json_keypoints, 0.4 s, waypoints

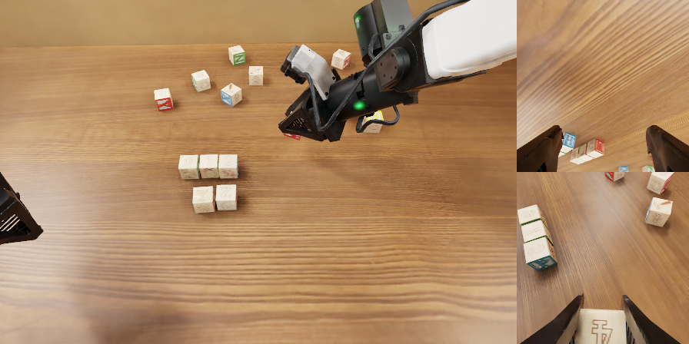R 407 -49 73, 30 71 -64, 92 -40 -1, 30. L 214 292 110, 16 -19 -97, 70 71 -2, 62. Camera 10 9 442, 62 -1 -79, -2 -100 -1
{"right": {"points": [371.6, -134.3, 149.6, 384.6, -39.6, 72.9, 430.1, -59.4, 72.3]}, "left": {"points": [194.7, 314.1, 226.4, 243.1, 320.9, 109.5, 185.8, 262.7, 110.9]}}

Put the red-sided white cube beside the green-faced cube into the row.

{"right": {"points": [371.1, -132.3, 106.5, 387.6, -40.7, 28.3, 422.9, -55.7, 27.6]}, "left": {"points": [194.8, 314.1, 226.4, 243.3, 321.2, 109.4, 185.6, 262.4, 110.9]}}
